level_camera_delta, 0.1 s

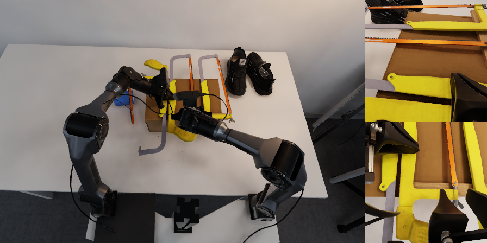R 51 711 406, 7 83 55, 99 -10 2, 36. L -21 736 498, 75 66 8, 10 0 -99, 0. Camera 886, 2 89 46, 100 -2 0

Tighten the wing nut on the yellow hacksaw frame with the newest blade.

R501502489499501498500 L500500500500500500500
